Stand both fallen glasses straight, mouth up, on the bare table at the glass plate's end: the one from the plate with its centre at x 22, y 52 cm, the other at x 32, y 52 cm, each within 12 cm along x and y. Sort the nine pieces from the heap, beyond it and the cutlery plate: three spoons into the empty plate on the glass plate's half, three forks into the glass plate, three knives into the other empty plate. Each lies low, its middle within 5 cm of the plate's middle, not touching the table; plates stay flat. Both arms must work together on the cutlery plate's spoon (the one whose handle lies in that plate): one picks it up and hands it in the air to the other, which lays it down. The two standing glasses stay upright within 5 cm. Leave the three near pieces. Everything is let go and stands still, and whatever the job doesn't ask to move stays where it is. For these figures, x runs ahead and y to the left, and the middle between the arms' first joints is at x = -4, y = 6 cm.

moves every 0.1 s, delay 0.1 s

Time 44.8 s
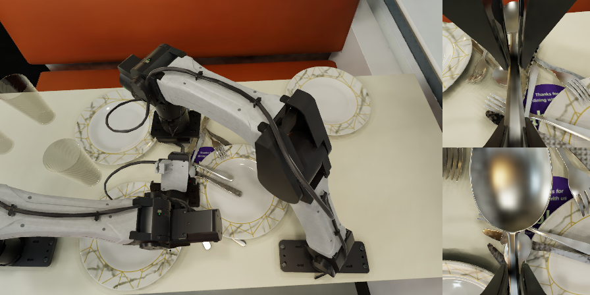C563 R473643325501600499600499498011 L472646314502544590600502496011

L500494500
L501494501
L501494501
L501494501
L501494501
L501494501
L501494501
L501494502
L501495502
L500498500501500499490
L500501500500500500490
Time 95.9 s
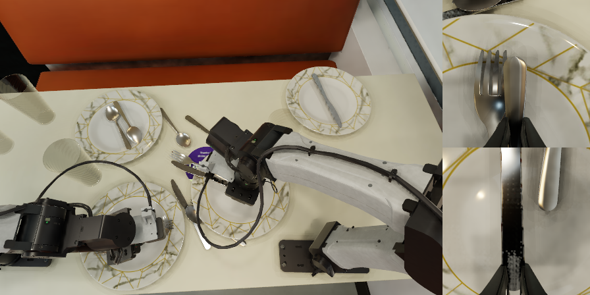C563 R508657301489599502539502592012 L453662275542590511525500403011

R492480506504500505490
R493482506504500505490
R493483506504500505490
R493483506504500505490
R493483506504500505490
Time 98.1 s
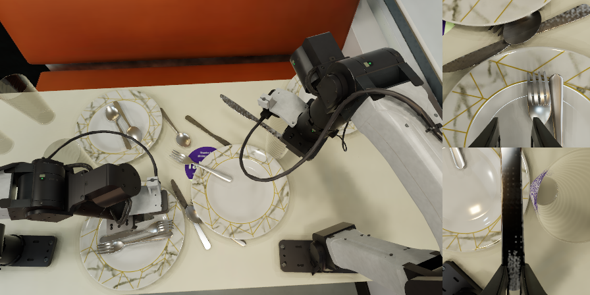C563 R534623315488598513562498579012 L456651288539592507515501401025

R519499519496502502490 L516493525500518499512
R526498525497505502490 L519495535500518499506
R516501517497502502490 L514494524500515499500
R516505518497502502490 L515494523500516499511
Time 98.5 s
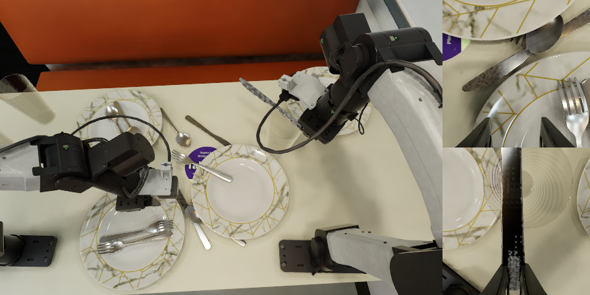C563 R543621322489599513568498574012 L459652297537593501502500400037

R519507521497504502490 L517494527500517499511
R526509527496506502490 L520495536501518499505
R516508520497503502490 L514495525501514498500
R516512520498504502490 L515495524501516498500
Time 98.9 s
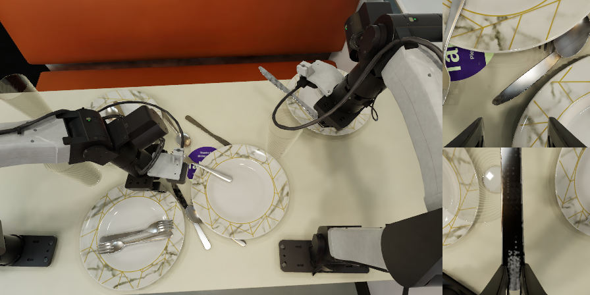C563 R552622328491599512574499567012 L463654307534594495488499401048

R519515523499505501490 L516494528501517498500
R526519529498508501490 L519496537501518498500
R517517520497505501490 L513497526501514498500
R517520519497506501490 L513496521501513498500
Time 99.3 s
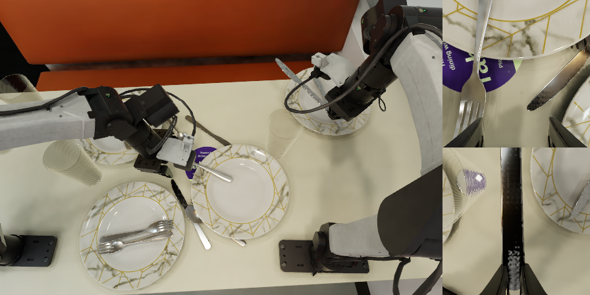C563 R559625334492599512580499560012 L466655317531595491474499403048

R520523521498507500490 L512494519500512498500
R527529524497510500490 L515495524501512498500
R519524516496507500490 L510496519501509498500
R518526515496508500490 L507495510500506497500
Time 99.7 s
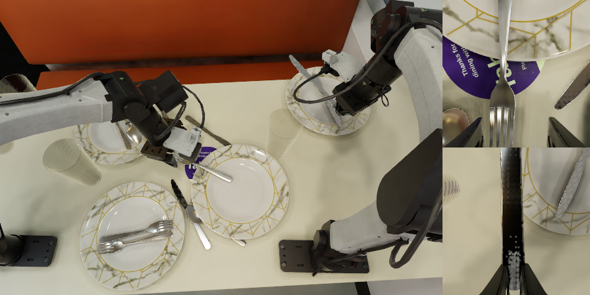C563 R567631340493599511585500553012 L469655323529595488463499407048

R520528518497509500490 L505494503500503497500
R525535520496511500490 L505493501499502497500
R518529513496508500490 L503494501
R517528513496508500490 L503494501
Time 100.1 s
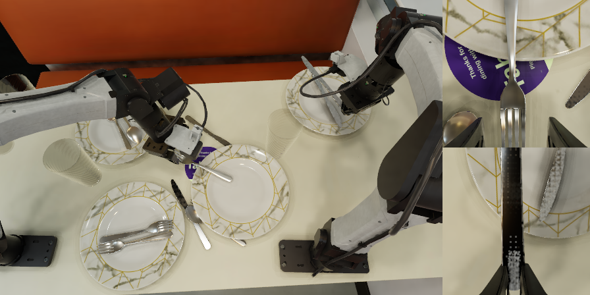C563 R574638345495599510589500545012 L470656325529595487460500408048

R519530515497510500490 L503495501
R524538518496512500490 L502497501
R517531511495509500490
R515530510496508500490
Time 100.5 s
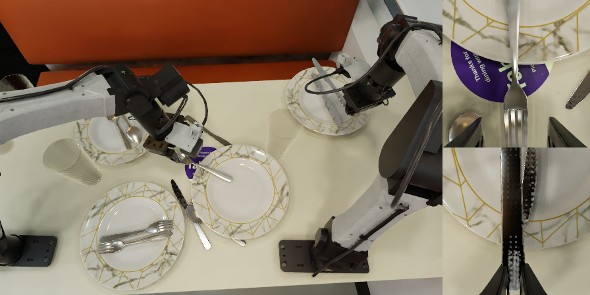C563 R580646350497600508593500536012 L471654325531594487459500409048

R515528512498507500490
R516530512498508500490
R513530508496507501490
R508524506497505501490
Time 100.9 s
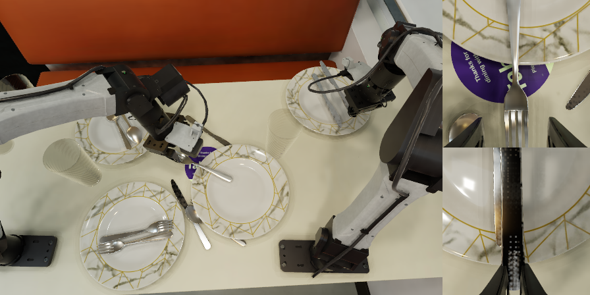C563 R585653353498600507596500529012 L471654325531594486459500409048

R505521505498503501490
R503521503
R501522501
R500524499497501501490
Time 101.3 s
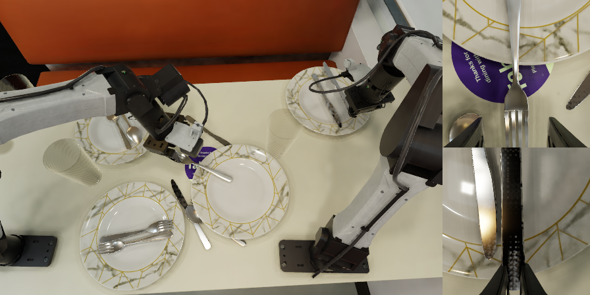C563 R587656355499600508597499526012 L471654325531594486459500409048

R499525496496501501490
R498527493495501502490
R497529491494501502490
R497528490493501503490
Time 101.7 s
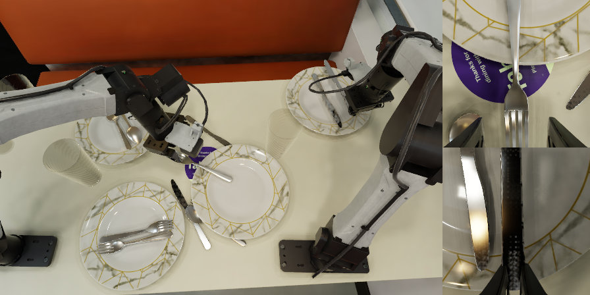C563 R588657357500599511597497525012 L471654325531594486459500409048

R497526490493501503490
R497523490494500502490
R497520491495500502490
R496520491495500502490
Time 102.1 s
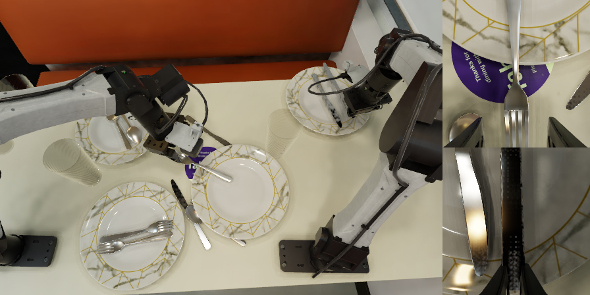C563 R588659357499600509597498525012 L471654325531594486459500409048

R496520491495500502490
R497516492495500502490
R498510495497500501490
R499504498
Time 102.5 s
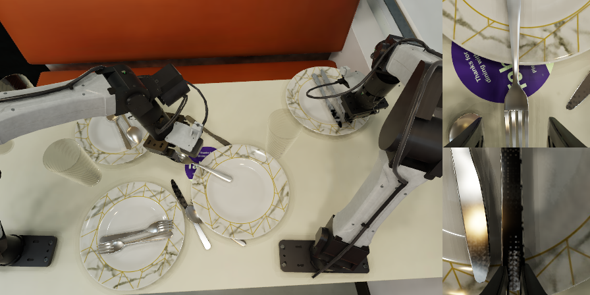C563 R587664355498600505597501525012 L471654325531594486459500409048

hold
hold
hold
hold
R500500500500500500515 L500509500
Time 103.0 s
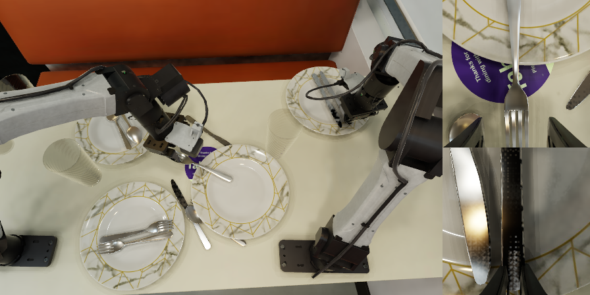C563 R587664354498600505597501525012 L471654325531594486459500409048

R500500500500500500515 L500517500
R500485500500500500512 L498526499
R500470500 L494534496498499503500
R501455503 L492536495498499504500
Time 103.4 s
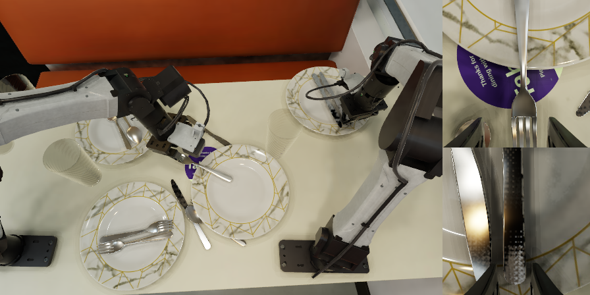C563 R586664353497600502597503525026 L472657326533593488459502409048

R504444511506500498500 L493534495498499504500
R504454513507500498500 L493524495498499503500
R504466511507500498500 L493516495499499503500
R503476508506500498500 L494510496
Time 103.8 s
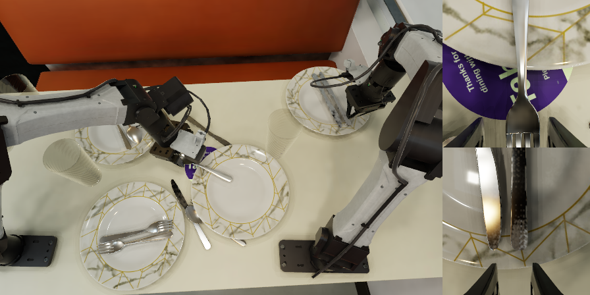C563 R587654354496600500597504525026 L472665326532594487459501409048

R502480505505500498500 L495508496
R502480505506500498500 L495508496
R502480505505500498500 L495508496
R502481505505500498500 L496506496
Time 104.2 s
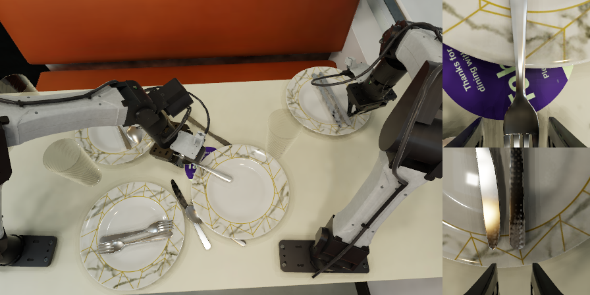C563 R587653354497600501597503525026 L471666326531594487460501409048

R501487504504500499500 L498503498
R501495502 L499500499499500500460
L500499499500500500460
L500500499500500500476
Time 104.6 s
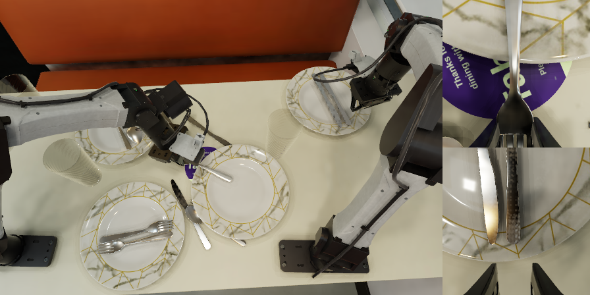C563 R587649355498600505597501525026 L470667325530594487460500408024

L500499499500500500478
L500499500500500500478
L500499500500500500478
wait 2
L500487500
L499476500
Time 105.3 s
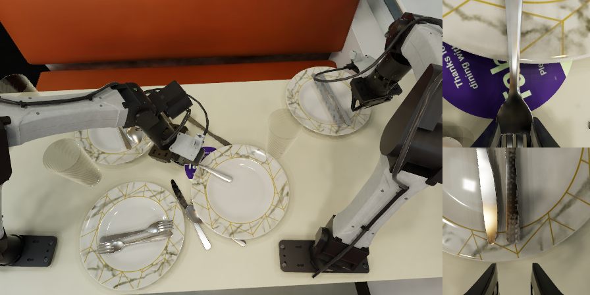C563 R587649355498600506597500525026 L470667325530594487460499408023

L501468501
L507468505503500496490
L510465507504500494490
L509462507504500494490
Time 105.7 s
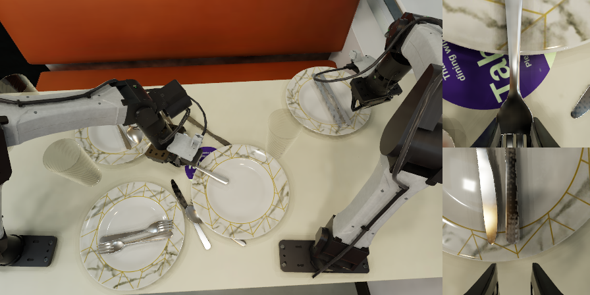C563 R587649355498600506597500525026 L468665324526595483461495408023

L510460507504501494490
L511460507505501493490
L511462507505501493490
L509464506504501493490
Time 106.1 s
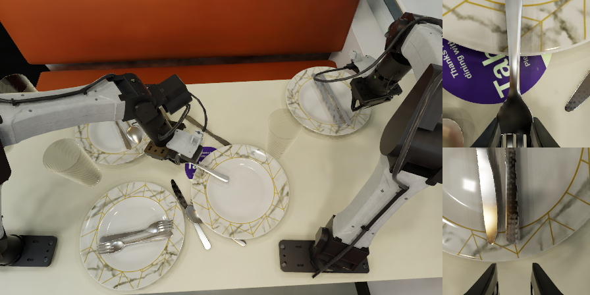C563 R587649355498600506597500525026 L468661324525595483461494408023

L509464506504501493490
L509464506505501493490
L509465505505501493490
L509467505505501493490
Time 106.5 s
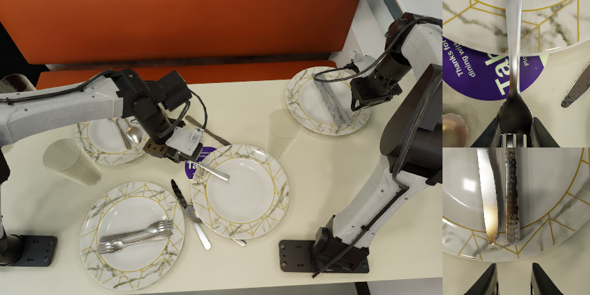C563 R587649355498600506597501525026 L468659324525595483461494408023

L508470505504501494490
L508472505504501494490
L508474505504501494490
L508475505504501494490
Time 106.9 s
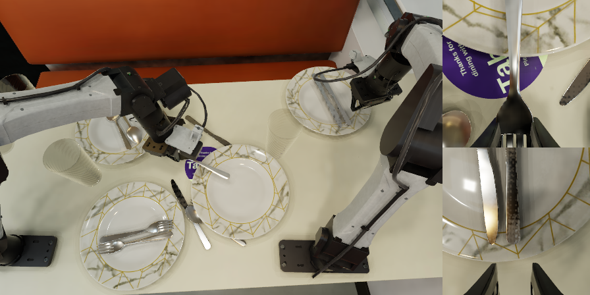C563 R587649355498600506597501525026 L468657324525595483461494408023

L507475505504501494490
L506478504504501494490
L504485502502501496490
L502493500
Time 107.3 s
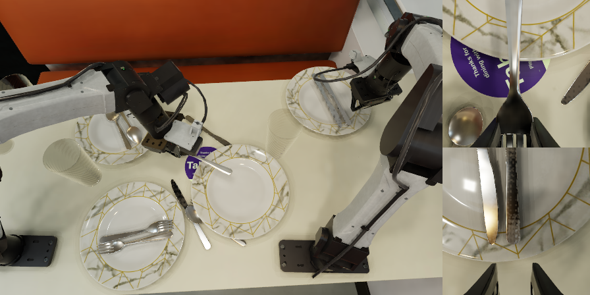C563 R587649355498600506597501525026 L470652325530595486460499408023

hold
L500503499
L500503499
L500504499
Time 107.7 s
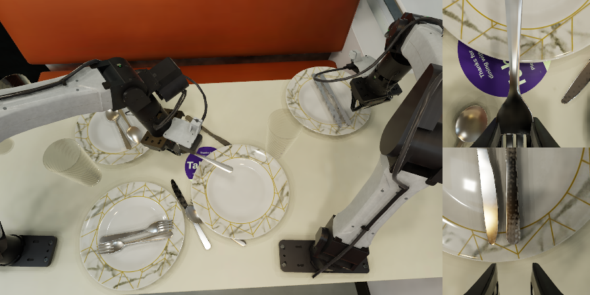C563 R587649355498600505597501525026 L470650325531594487460500408023

L500503499
L499503500
L499504500
L499504500
L499504500
L499503500
L499503500
L499503500
L499503500
L500503500
L499503500
L499503500
R485498503500498500500 L491503490500495501490
R470497505499497500500 L482502480500491501490
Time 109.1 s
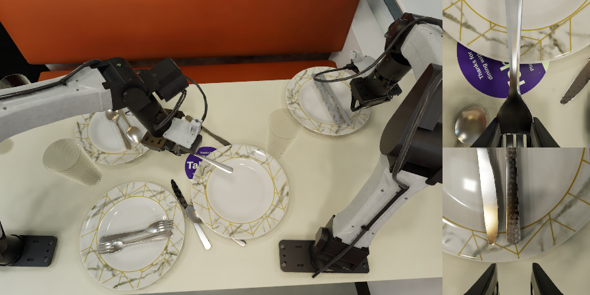C563 R587649355498600505597501525026 L470650325531594486460500409023

R472497505 L481498480500491501490
R464495507500496499500 L480486479502489498490
R462494508501496499500 L479484475503487497490
R456493509500496499500 L472488467502485499490
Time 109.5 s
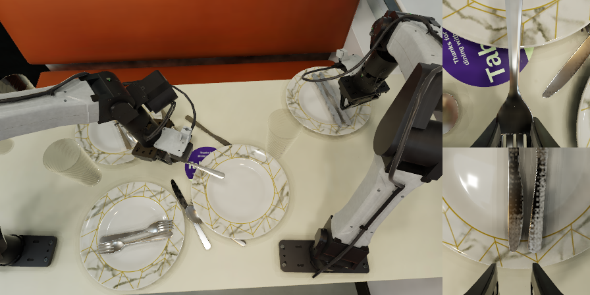C563 R577649357497600504596502530026 L462653318531594488469498405023

R454491509501496499500 L471492467502484500490
R455491509501497498500 L470495468501483500490
R456493508500497498500 L470497469501482500490
R456494508500496498500 L470498469501482500490
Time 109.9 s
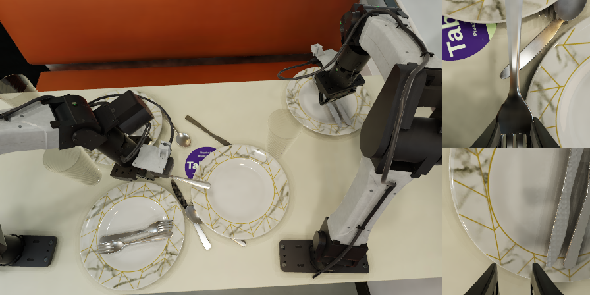C563 R564647360496600504594502535026 L453652309533594492480498402023

R456496508500496498500 L470499469502481500490
R457498506500496498500 L471501470502481500490
R456499504500496498500 L471503471502480500490
R456499502499495497500 L470506472502480500490
